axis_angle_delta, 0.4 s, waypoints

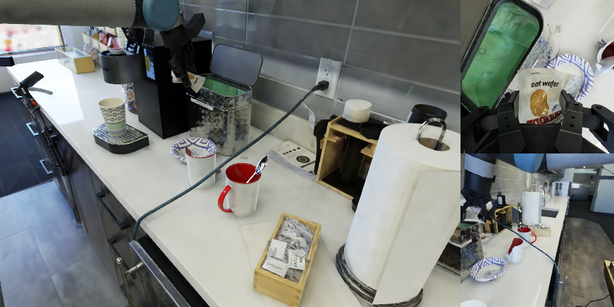R 718 151 267, 33 2 -94, -76 -58 -28, 50. Camera 227 -578 528, 57 63 -52, 75 -66 2

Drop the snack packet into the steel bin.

position: 11.1 1.6 0.9; rotation: 0.35 -0.14 -0.93 33.2; gripper: 1.0
